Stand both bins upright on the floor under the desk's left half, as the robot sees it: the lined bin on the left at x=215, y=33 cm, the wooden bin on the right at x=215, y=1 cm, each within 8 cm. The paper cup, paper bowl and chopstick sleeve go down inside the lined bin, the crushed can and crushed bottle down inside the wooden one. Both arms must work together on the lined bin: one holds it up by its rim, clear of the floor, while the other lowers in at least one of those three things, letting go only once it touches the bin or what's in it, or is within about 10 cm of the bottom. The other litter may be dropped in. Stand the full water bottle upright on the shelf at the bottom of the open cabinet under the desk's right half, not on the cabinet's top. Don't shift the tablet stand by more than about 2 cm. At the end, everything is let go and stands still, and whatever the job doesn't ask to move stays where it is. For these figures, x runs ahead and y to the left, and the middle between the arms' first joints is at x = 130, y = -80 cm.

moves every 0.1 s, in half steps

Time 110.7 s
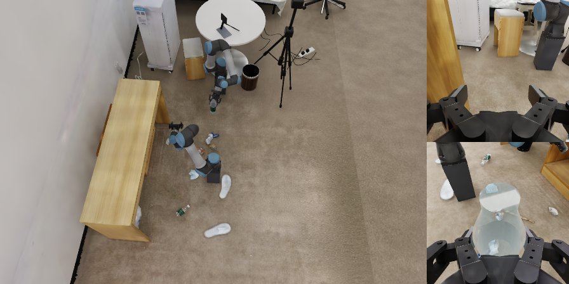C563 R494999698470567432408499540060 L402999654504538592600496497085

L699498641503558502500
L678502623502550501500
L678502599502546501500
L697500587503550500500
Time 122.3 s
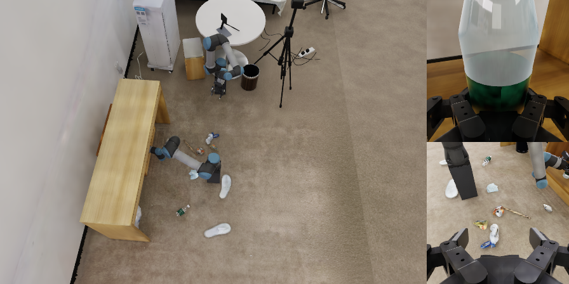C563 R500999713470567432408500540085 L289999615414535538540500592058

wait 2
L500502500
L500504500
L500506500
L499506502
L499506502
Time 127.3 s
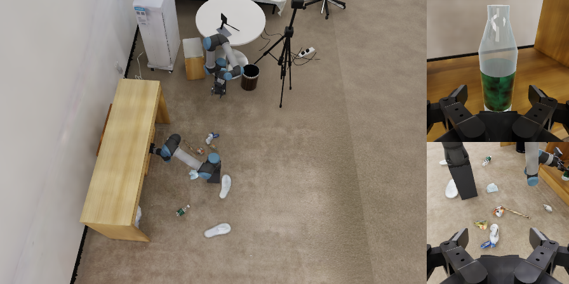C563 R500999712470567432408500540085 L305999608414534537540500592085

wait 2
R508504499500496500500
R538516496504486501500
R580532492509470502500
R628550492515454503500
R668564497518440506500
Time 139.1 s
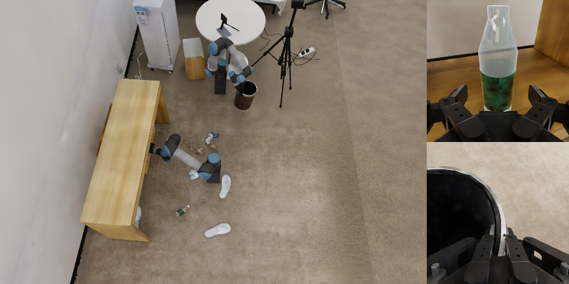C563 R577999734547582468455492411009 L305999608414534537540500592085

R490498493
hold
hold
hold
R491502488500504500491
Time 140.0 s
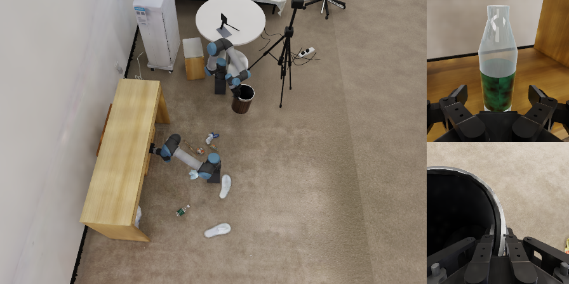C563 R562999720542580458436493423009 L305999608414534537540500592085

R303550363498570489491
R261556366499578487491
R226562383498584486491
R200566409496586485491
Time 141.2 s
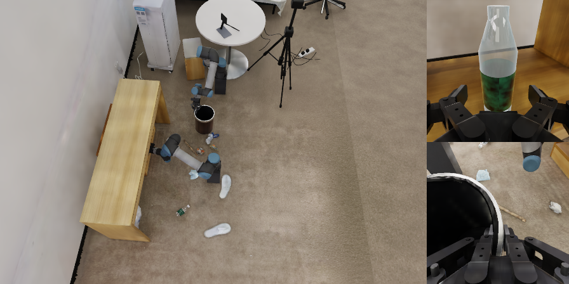C563 R442999697487571431405510529011 L305999608414534537540500592085

R392526530495526496490
R452514512498512499490
R489506502
R498504499
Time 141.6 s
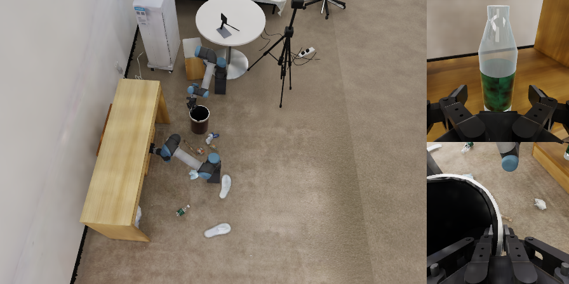C563 R433999700482570431408512536011 L305999608414534537540500592085

R498504499
R498504499
R500504497
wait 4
L515494513498502496500
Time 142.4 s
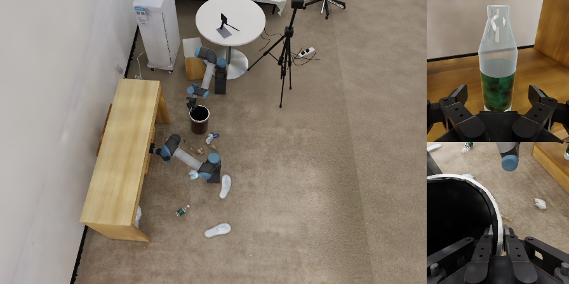C563 R433999700482570431408512537011 L305999608414535537540500592085

L554480547493508485500
L609462585486516472500
L658450599480522463500
L684448583477524463500
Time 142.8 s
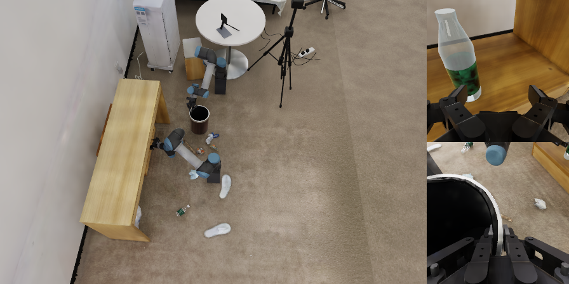C563 R433999700482570431408512537011 L322999620423549541548501588085

L678456551479520467500
L628470525484514478500
L561486508493506490500
L514496501
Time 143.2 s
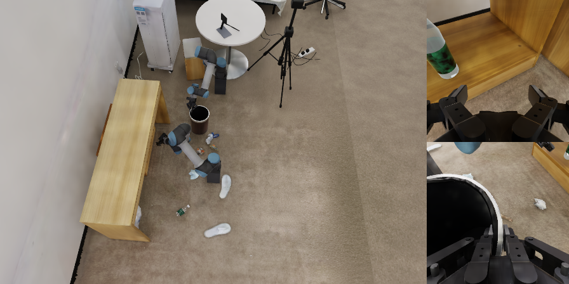C563 R433999700482570431408512537011 L347999627437565542556501583085

hold
hold
hold
L510488520500504500500
L540452577500516500500
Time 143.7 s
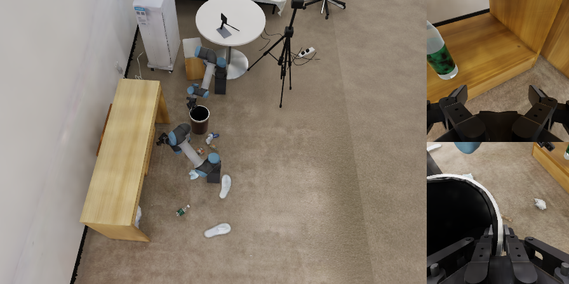C563 R433999700482570431408512537011 L348999629437565543558501582085

L589400649501532498500
L644354703502546497500
L609394639502534497500
L635386637502536497500
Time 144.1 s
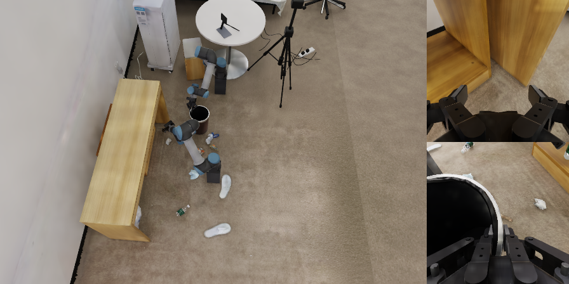C563 R433999700482570431408512537011 L367999657449565557574499567085

L670374637502542497500
L650388620501536498500
L642404587501532498500
L632418567500528497500
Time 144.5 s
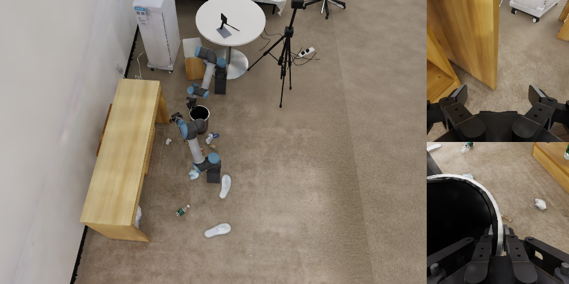C563 R433999700482570431408512537011 L395999678464565567587498549085

L634414564501530498500
L563462526500514500500
L516492505
hold
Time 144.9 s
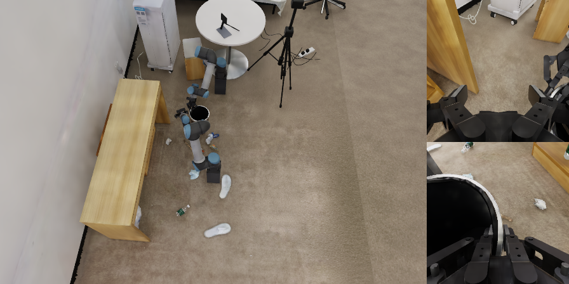C563 R433999700482570431408512537011 L407999683471565570591497540085

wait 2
L532504514497506498500
L620512543485524494500
L730520569470544493500
L815524565459560495500
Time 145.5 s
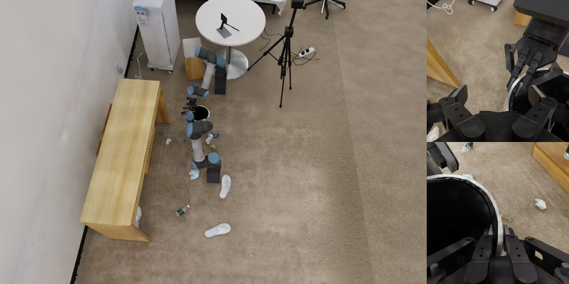C563 R433999700482570431408512537011 L433999691486574566597498524085

L718514534472542497500
L711514506473542500500
L697514486474540501500
L702510482474540501500
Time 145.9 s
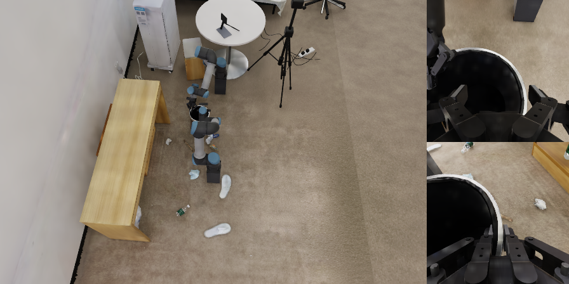C563 R433999700482570431408512537011 L475999693503585552600499496085

L591502487489518502500
L522500497
hold
hold
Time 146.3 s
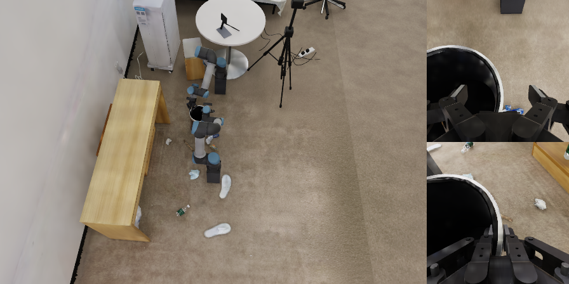C563 R433999700482570431408512537011 L482999692505587549600500491085

hold
hold
L500510500500500500475
L500524500500500500475
L501534498500500500476
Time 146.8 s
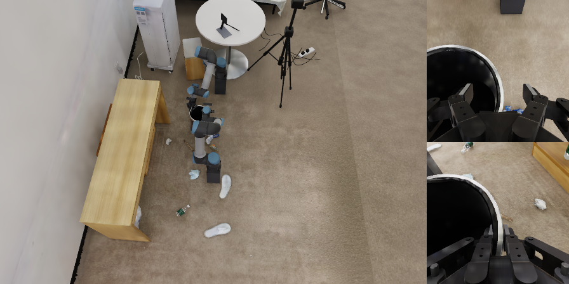C563 R433999700482570431408512537011 L482999692505587550600500491070

L501538498498500499490
L502540497
L500542497
L500542497
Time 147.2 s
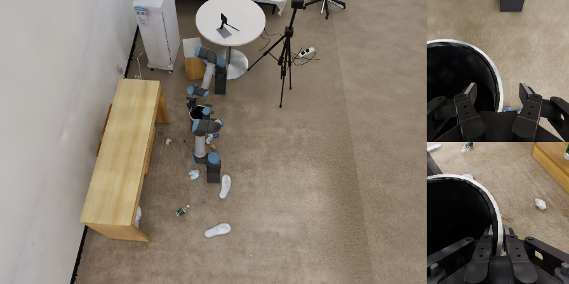C563 R433999700482570431408512537011 L482999692505587550600499491060

L500536497
L500532497
L500532497
L500532497
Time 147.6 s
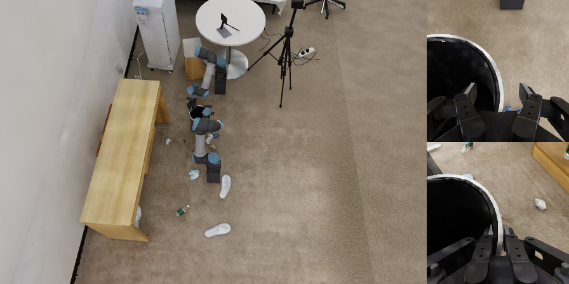C563 R433999700482570431408512537011 L483999692505587550600499491060

L501532496
L501528496
L500526497
L500524497
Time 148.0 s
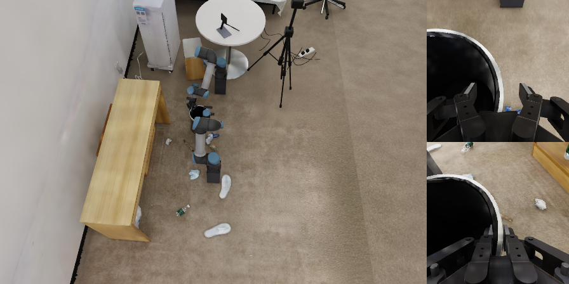C563 R433999700482570431408512537011 L483999691505587550600499491060

L500524497
L498524496
L498522496
L498520496
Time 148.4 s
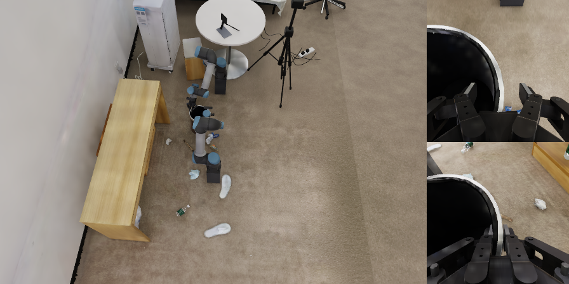C563 R433999700482570431408512537011 L483999691505587550600499491060

L500520497
L500520497
L500518497
L498516496
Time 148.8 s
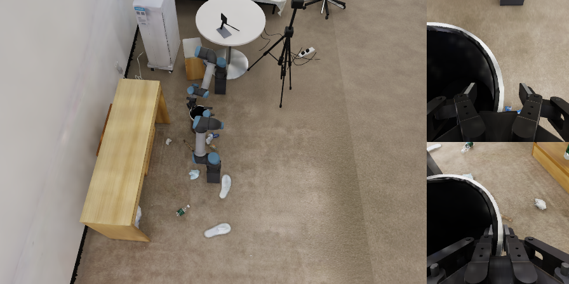C563 R433999700482570431408512537011 L483999691505587550600499491060

L498516496
L498518496
L498518499
L498516499
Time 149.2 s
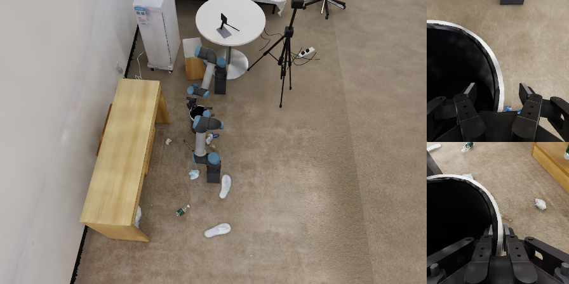C563 R433999700482570431408512537011 L483999691505587550600499491060

L498516499
L498514499
L500516497
L500516497
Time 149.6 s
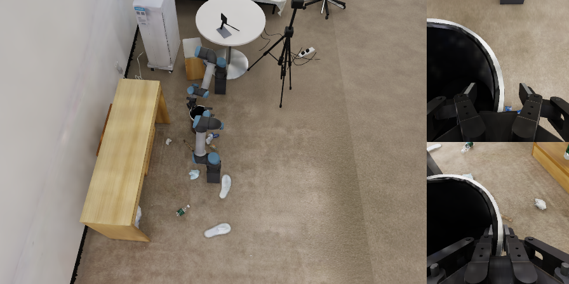C563 R433999700482570431408512537011 L483999691505587550600499491060

L500516497
L497514498
L497512498
L498512499
L500512497
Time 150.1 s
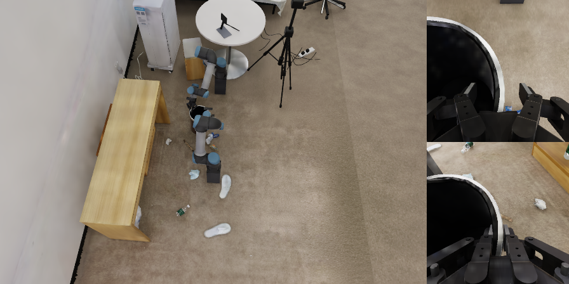C563 R433999700482570431408512537011 L483999691505587549600499491060

L500510497
L498506499
hold
hold
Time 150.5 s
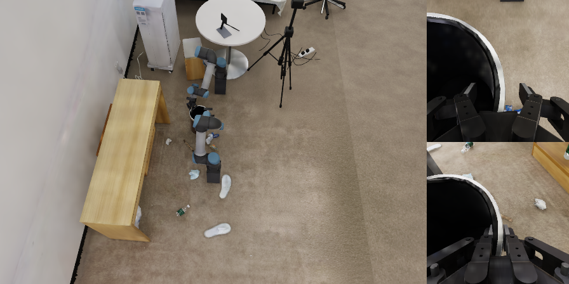C563 R433999700482570431408512537011 L483999691505587549600499491060

L500500500500500500460
L500500500500500500460
L500500500500500500460
L500500500500500500460
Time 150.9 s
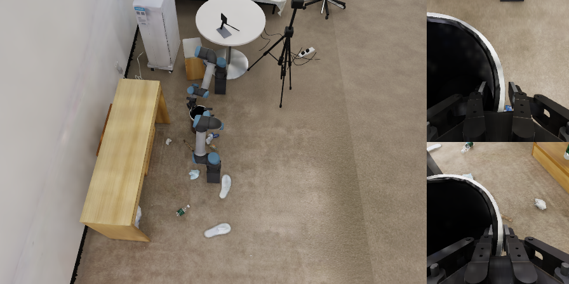C563 R433999700482570431408512537011 L483999691505587549600499491025

L500500500500500500469
L500500500500500500482
L500500500500500500492
L502500501500500500492
L502500501500500500492
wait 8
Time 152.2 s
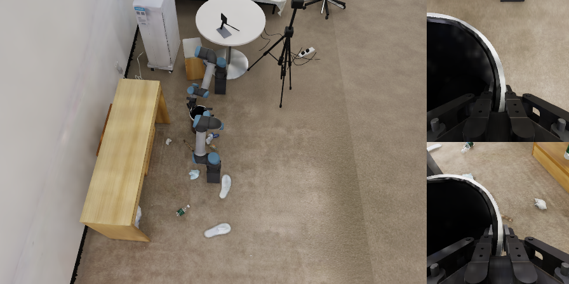C563 R433999700482570431408512537011 L483999691505587549600499491008

R499498502500500500540
R499498502500500500540
R499498502500500500540
R500498500500500500540
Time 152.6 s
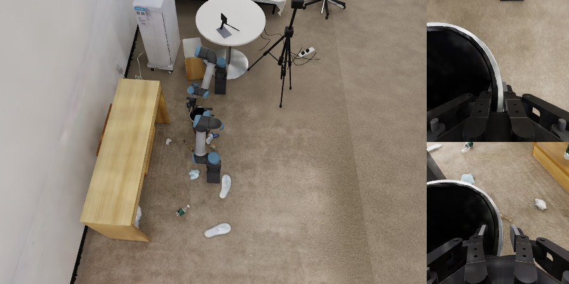C563 R433999700482570431408512537039 L483999691505587549600499491009

R500452500500500500540 L497498500500500500491
R500404500500500500540 L497496500500500500492
R500368500500500500527 L499496502500500500492
R502368501500500500515 L499496502
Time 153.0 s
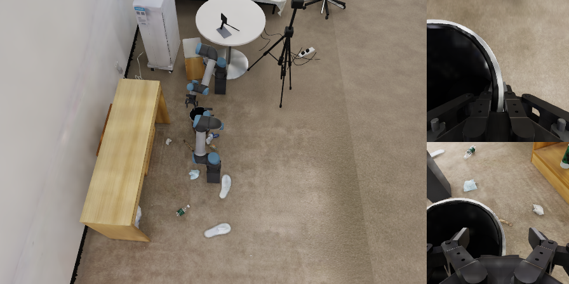C563 R433999700482570431408512537083 L483999690505588548600499491008

R502418501 L499496502
R500466503 L499496502
L499496502
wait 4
R532500501501496498500
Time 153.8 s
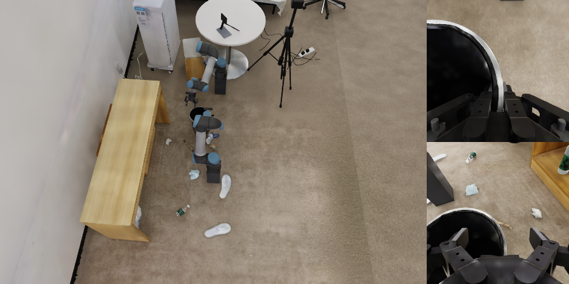C563 R433999700482570431408512537085 L483999691505587548600499491008

R611494504500484500500
R705490521500470500500
R767490549499458502500
R767498579500456500500
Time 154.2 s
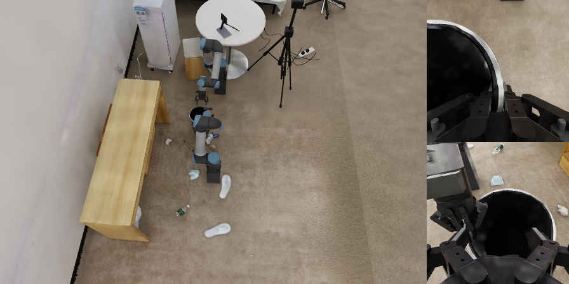C563 R469999706495570429402512518085 L483999691505587548600499491008

R721504590500460500500
R644506571500474500500
R562504533498488499500
R516502509
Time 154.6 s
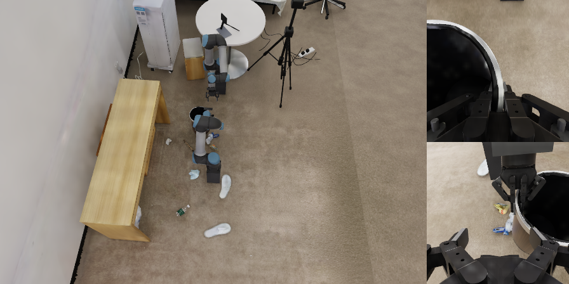C563 R493999716506570429401512503085 L483999691505587548600499491008

R500500500
hold
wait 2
L485498494500498500492
L444488479500492500492
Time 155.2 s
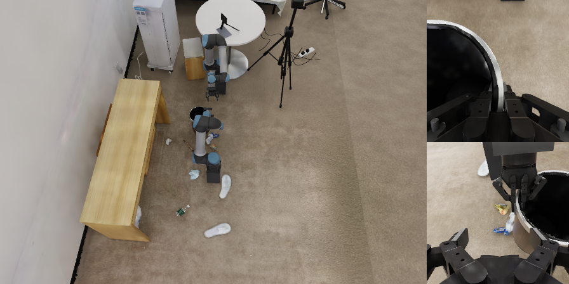C563 R493999717507570429401512503085 L481999690505587549600499492008

L386478453500486500492
L334468423500478500492
L300462388498472499492
L289458355498468499492
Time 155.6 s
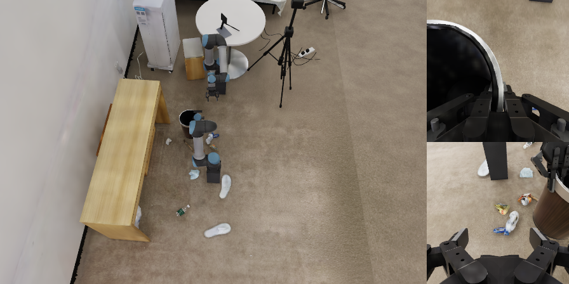C563 R493999717507570429401512503085 L456999679499587549600499503008

L292458327498466499492
L310460309501466498492
L336464300501468498492
L373472308501470498492
